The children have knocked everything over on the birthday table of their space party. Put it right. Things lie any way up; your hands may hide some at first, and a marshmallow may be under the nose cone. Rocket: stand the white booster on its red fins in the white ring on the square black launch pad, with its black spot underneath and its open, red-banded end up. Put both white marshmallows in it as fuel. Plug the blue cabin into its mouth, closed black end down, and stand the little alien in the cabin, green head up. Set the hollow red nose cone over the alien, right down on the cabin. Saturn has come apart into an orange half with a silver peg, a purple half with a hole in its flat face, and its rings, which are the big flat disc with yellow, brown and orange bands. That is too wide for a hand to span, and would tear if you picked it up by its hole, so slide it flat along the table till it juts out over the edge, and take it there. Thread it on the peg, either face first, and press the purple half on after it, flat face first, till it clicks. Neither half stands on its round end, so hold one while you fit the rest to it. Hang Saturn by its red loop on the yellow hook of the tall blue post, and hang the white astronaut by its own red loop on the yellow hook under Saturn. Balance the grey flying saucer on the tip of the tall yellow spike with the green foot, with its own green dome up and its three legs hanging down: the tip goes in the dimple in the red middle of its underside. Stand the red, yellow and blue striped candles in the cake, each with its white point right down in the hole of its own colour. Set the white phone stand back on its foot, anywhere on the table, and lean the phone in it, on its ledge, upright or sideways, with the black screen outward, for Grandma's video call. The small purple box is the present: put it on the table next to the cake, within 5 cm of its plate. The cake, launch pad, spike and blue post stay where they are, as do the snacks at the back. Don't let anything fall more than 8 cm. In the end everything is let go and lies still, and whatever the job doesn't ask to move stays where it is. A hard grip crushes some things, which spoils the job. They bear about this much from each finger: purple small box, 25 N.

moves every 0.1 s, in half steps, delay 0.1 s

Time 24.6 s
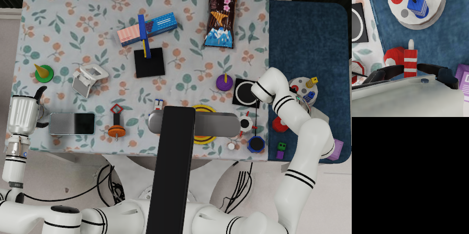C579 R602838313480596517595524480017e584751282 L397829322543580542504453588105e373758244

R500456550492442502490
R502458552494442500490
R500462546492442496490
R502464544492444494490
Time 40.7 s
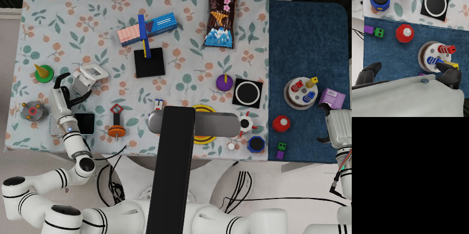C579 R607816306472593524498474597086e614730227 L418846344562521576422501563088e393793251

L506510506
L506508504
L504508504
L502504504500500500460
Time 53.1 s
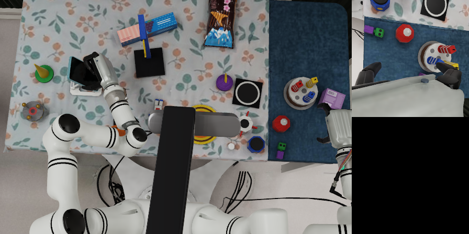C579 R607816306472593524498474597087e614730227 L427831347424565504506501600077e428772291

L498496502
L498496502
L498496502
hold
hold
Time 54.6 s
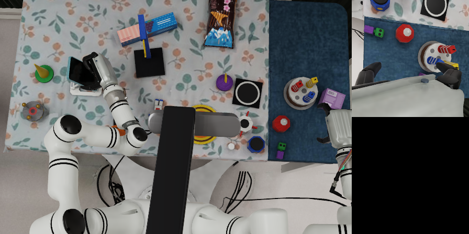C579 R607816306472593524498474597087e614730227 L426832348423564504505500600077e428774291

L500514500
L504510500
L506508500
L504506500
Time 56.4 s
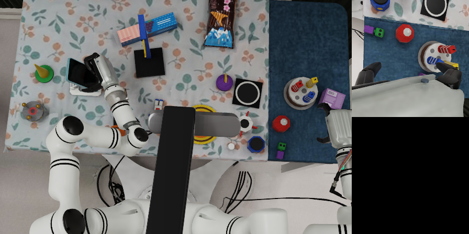C579 R607816306472593524498474597087e614730227 L427833348423564504505500600093e429774291

L526460493
L508436492500502502500
L489420488
L459404484502502506500
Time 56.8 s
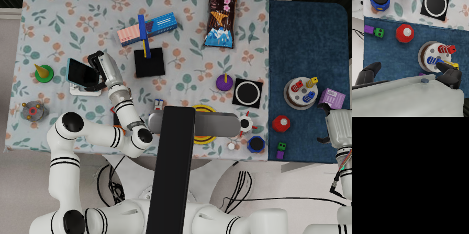C579 R607816306472593524498474597087e614730227 L430823347422563505507500600093e429769292

L439396481502504508500
L419398480502506510500
L411402480505508512500
L403432481505510516500
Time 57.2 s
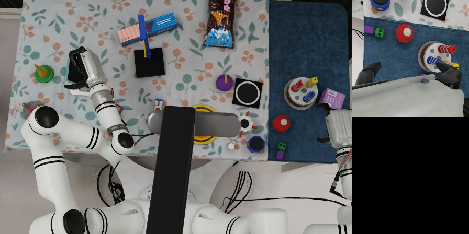C579 R607816306472593524498474597087e614730227 L416800343419557511513499599093e415754292

L399460479503512520500
L406504462501514522491
L416530450503516522491
L439564431501514520500
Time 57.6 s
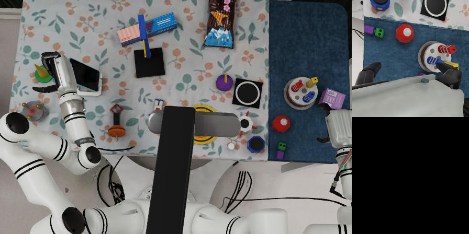C579 R607816306472593524498474597087e614730227 L400797338413546520521497598091e402749286

L460582420501514518500
L487602427501512514500
L495610434501510514500
L508626452500508510500e495624430
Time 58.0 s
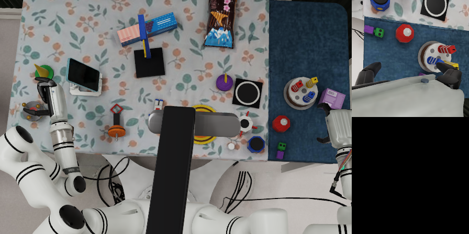C579 R607816306472593524498474597087e614730227 L393813324410534529530498595089e399768280

L510632461500508508500e496616416
L511632471498506504500
L507626478498504504500
L497602486498504504500
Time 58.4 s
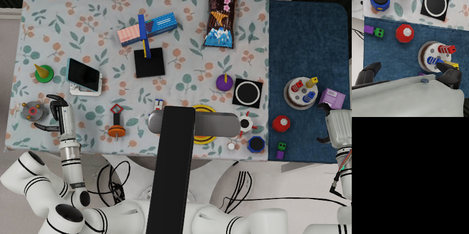C579 R607816306472593524498474597087e614730227 L394837318410527534535498594089e400789267

L490580490e515546445
L484546497e500524462
L482528499
L488510501
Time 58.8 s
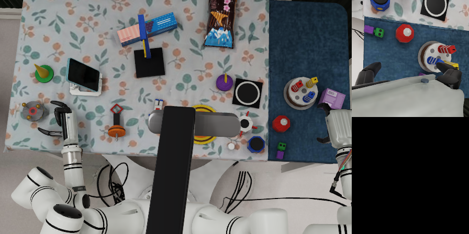C579 R607816306472593524498474597087e614730227 L392850318410526536537500593089e403798258

L496506498
L500504498
L500504498
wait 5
L488504505
L476506509
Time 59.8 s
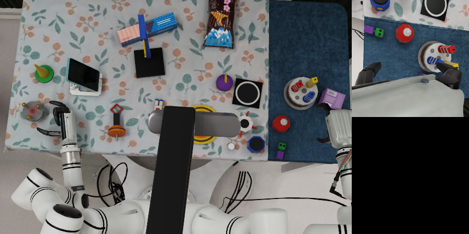C579 R607816306472593524498474597087e614730227 L391851318410527536537500593089e403798257

L469506511
L469504511
L474504509
L480502507
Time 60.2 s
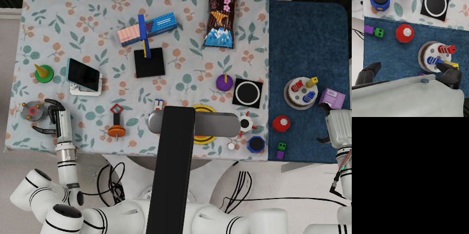C579 R607816306472593524498474597087e614730227 L385853320410527535537500593089e402798257

L484502505
L484502505
L484502505
L486502505
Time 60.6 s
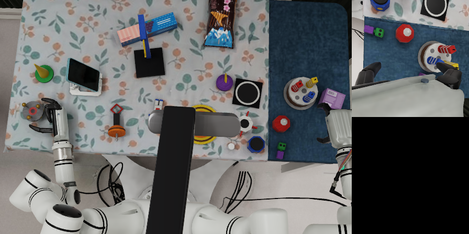C579 R607816306472593524498474597087e614730227 L383854321410527535536500593089e402798256

L488502505
L490502504
L494500502500500502460
L498500500500500502460
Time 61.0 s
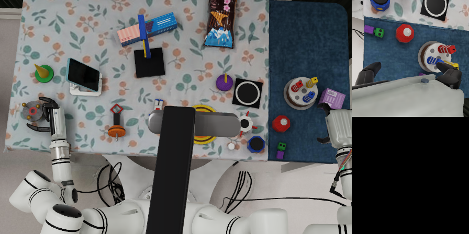C579 R607816306472593524498474597087e614730227 L381854322410526535536500593079e402798256

L500500500498500500460
L500498500500502500460
L498500500500502500460e494500492
hold
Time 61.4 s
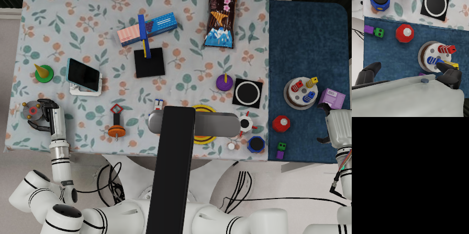C579 R607816306472593524498474597087e614730227 L381854322410527535537500593070e402798256

hold
hold
hold
hold
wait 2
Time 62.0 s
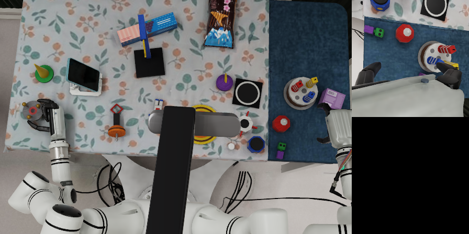C579 R607816306472593524498474597087e614730227 L381854322410526536537500593070e401798255

L498484500
L496470502502500496490
L486456511509500488490
L477452515513500479490
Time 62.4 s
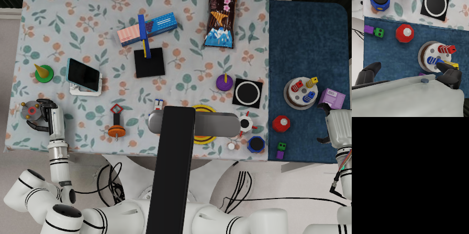C579 R607816306472593524498474597087e614730227 L380851321411529536537499593070e398795257

L469458519518500467490
L463464522524498459490
L463470522526498455490
L463472524528498453490
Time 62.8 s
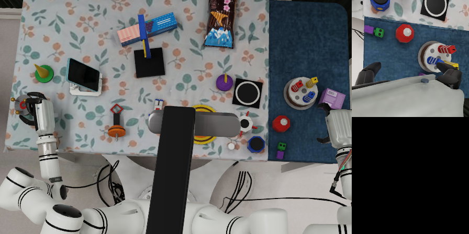C579 R607816306472593524498474597087e614730227 L375845325422548540533477591070e393790257

L467472524528498453490
L471474523526498451490
L475476523526500451490
L475476523526500453490
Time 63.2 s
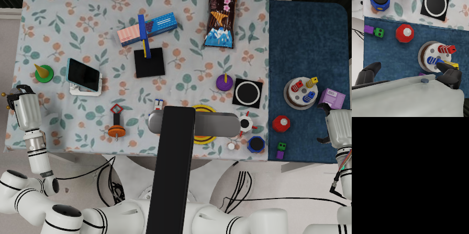C579 R607816306472593524498474597087e614730227 L369841330444565551518450585070e390788255

L479476523526498453490
L481476523526498451490
L485476523526498451490
L485478521526496451490
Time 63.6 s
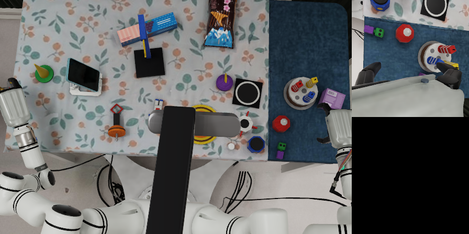C579 R607816306472593524498474597087e614730227 L366837335470571564496432573070e389787254

L491478522526498451490
L493478520526498451490
L497478520526498451490
L499478520526498449490
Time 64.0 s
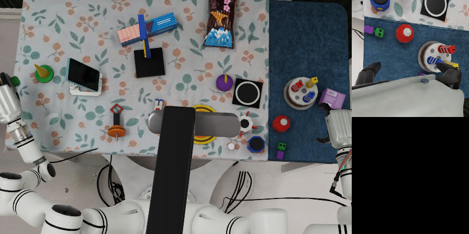C579 R607816306472593524498474597087e614730227 L366833340495564576468427560070e389787254

L505480522526498449490
L507480522526498449490
L511480524526498449490
L515482523526498447490
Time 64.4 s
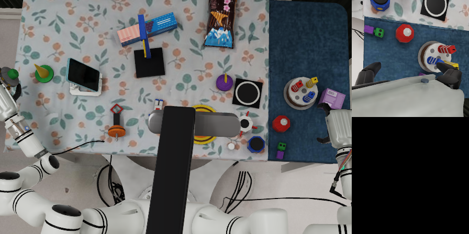C579 R607816306472593524498474597087e614730227 L367828344516547587441434546070e389787254

L521482523526500447490
L523482523526500449490
L525482523526498449490
L529482523526498447490
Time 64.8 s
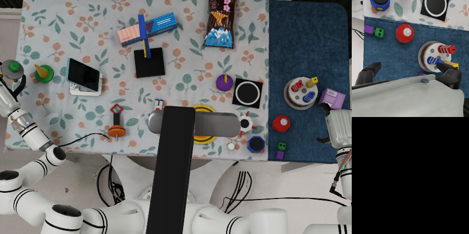C579 R607816306472593524498474597087e614730227 L370825348529521593419453536070e390787255

L535482522526500447490
L537480520526500447490
L539488520524500451490
L539496518522500455490
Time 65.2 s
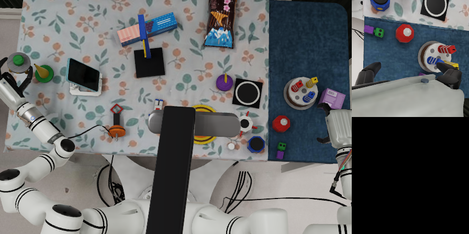C579 R607816306472593524498474597087e614730227 L377821353531492595406481529070e392789256

L535508514516500465490
L529514511511500475490
L514518505505500488490
L504518502
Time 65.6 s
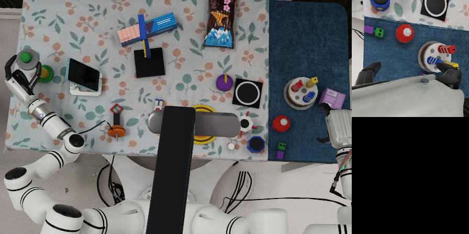C579 R607816306472593524498474597087e614730227 L384823355528475593404500529070e396792257

L500510500
L504502500
hold
hold
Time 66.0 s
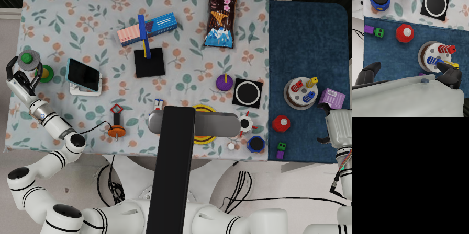C579 R607816306472593524498474597087e614730227 L383824355527475593404500528070e397793257

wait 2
L502506502502502500490
L504512502
L504518502500504500490
L504516502
L502514500
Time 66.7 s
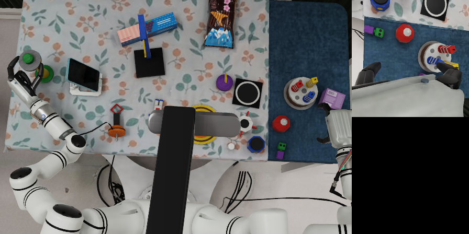C579 R607816306472593524498474597087e614730227 L384826355528473592404500530070e398794258

L502514500
L502516500
L502514500
L502514502
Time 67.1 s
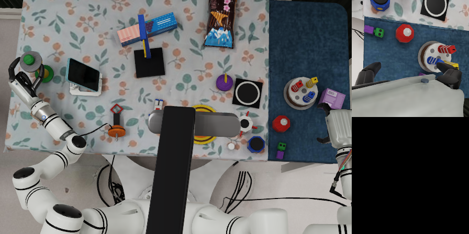C579 R607816306472593524498474597087e614730227 L384828355529473592405500530070e400796258

L502514502
L502514500
L502514500
L502516500
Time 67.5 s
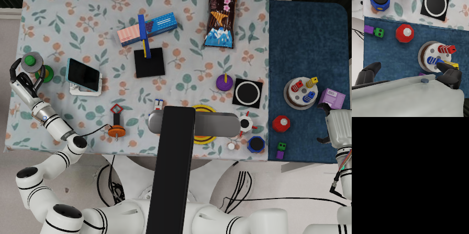C579 R607816306472593524498474597088e614730227 L384831355529473592405500530070e401797258

L504514500
L504514502
L502514502
L502512500
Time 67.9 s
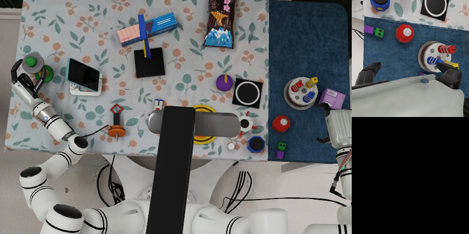C579 R607816306472593524498474597088e614730227 L384833355529473592405500530070e403798259

L502508500
L500508500e509498514
L502506500e507498514
hold
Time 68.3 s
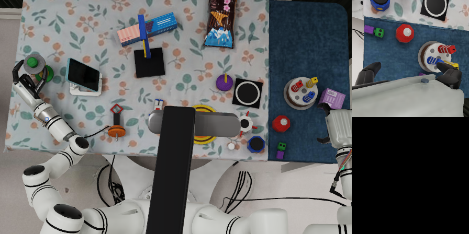C579 R607816306472593524498474597088e614730227 L384835355529473592405501530070e405798259

hold
hold
L498502500500500500535
L500500500500500500535
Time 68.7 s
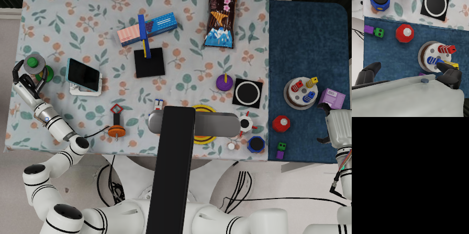C579 R607816306472593524498474597088e614730227 L384835355529473592405500530070e405798260

L497504488500500500527
L495506476500500500505
L490506456500502504500
L493502444500506506500
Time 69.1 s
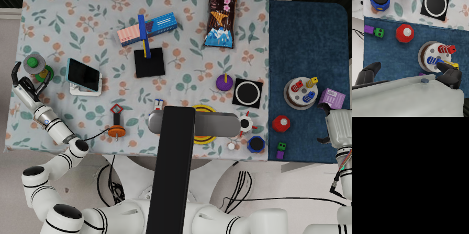C579 R607816306472593524498474597088e614730227 L384836352530473592405500531094e403798258

L509494432501516514500
L522484423499524520500
L548474422497532528500
L566468423498540534500
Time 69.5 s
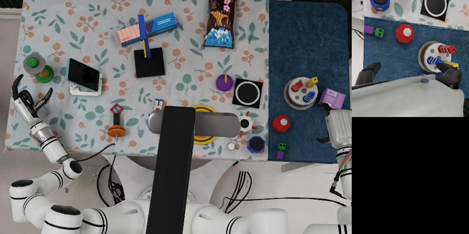C579 R607816306472593524498474597088e614730227 L388834339544478587410490543094e395796249

L587466432500544536500
L593470438498544538500
L604474445498546538500
L606476447500546536500
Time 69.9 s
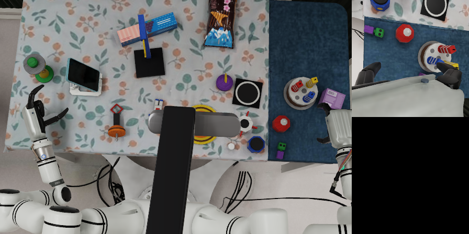C579 R607816306472593524498474597088e614730227 L406829326572496569433470568094e387790244

L614478455500548536472
L620480458498548536472
L624482464498546534487
L627486470498546532500
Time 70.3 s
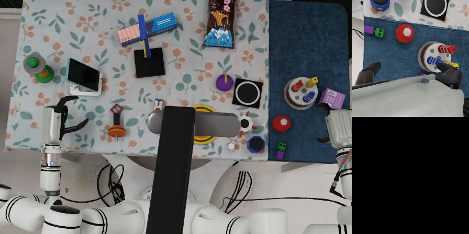C579 R607816306472593524498474597088e614730227 L429825316588520543468458585068e383782249

L631492476498546532500
L631494478498544532500
L635496482495544530500
L636498488495542530500
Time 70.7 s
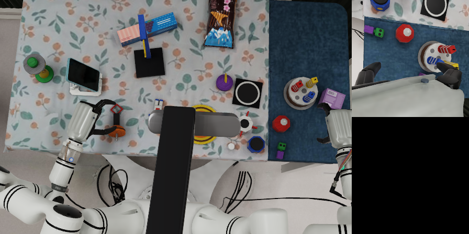C579 R607816306472593524498474597088e614730227 L455824312589543515506456590068e384774261

L634502492497540530500
L634500498497540528500
L636502502497538528500
L638504504497538528500
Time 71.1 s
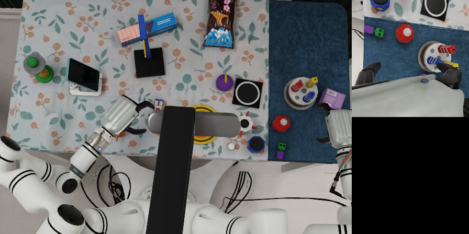C579 R607816306472593524498474597088e614730227 L481826310578562490540464584068e394765277

L640506503495536526500
L640506503497536526500
L639508508497534526500
L639510510497534524500
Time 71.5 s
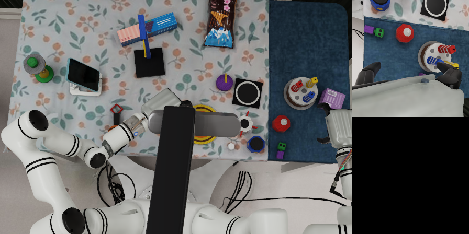C579 R607816306472593524498474597088e614730227 L508828312558576471566477572068e414755291

L639512512499534524500
L639514514499534524500
L631520510497530522500
L620526506499526520500
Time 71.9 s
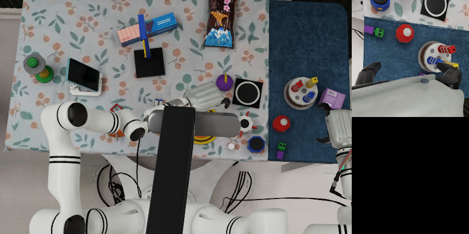C579 R607816306472593524498474597088e614730227 L535832316537584459583491555068e438749296

L594534498499520516500
L572536493499516512500
L540532490498508506500
L518526489
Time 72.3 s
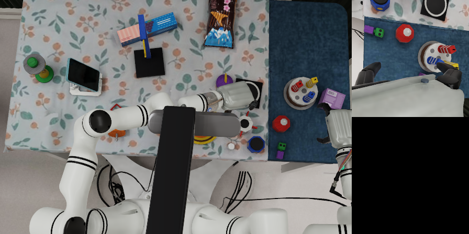C579 R607816306472593524498474597088e614730227 L552838316522587456590499544068e450761293

L508512494
L506502500
L504496502
L502498500
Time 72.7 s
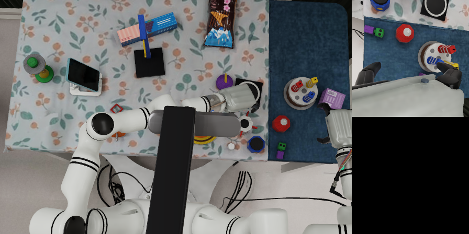C579 R607816306472593524498474597088e614730227 L553840315522586455590500544068e451765292

L502498500
hold
hold
L502510494e502510496
L503524488e510510496
